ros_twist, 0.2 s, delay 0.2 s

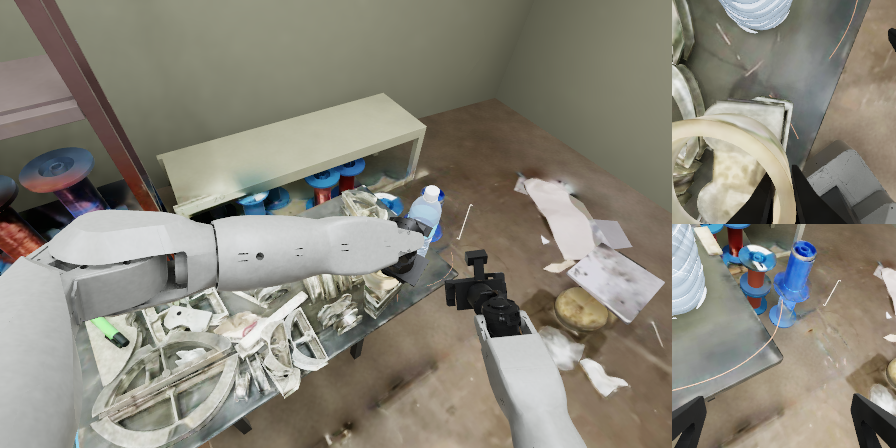R 593 -292 68, 79 -10 -60, 2 -98 19, 89. L 576 -107 130, 26 -19 -95, -59 -80 -1, 11. Base. Camera 156 60 794, 65 -2 -76, -1 -100 2

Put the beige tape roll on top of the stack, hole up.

right_twist: {linear: {x: 0.000, y: 0.000, z: 0.000}, angular: {x: 0.00, y: 0.00, z: 0.00}}
right_gripper: {position: 0.089}
left_twist: {linear: {x: -0.001, y: -0.005, z: -0.004}, angular: {x: -0.01, y: 0.00, z: 0.01}}
left_gripper: {position: 0.000}
cmd_vel: {linear: {x: 0.000, y: 0.000}, angular: {z: 0.00}}
